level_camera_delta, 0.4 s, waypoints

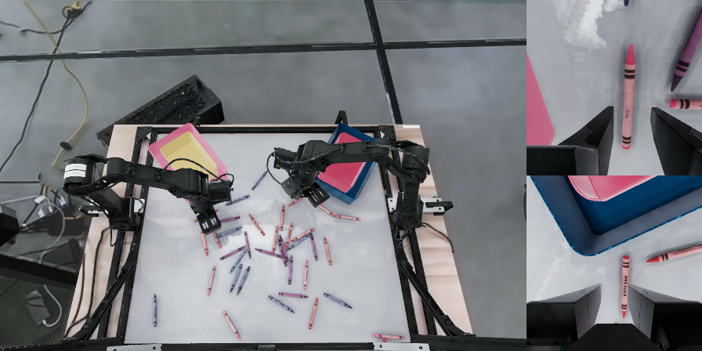R 138 987 407, 0 100 0, 55 0 -83, 26. L -194 996 322, 1 100 0, 46 -1 -89, 25. Camera 1036, 0 91 42, 100 0 0

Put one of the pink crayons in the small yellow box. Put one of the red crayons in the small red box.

R493517481499499499499 L495522499500500502501
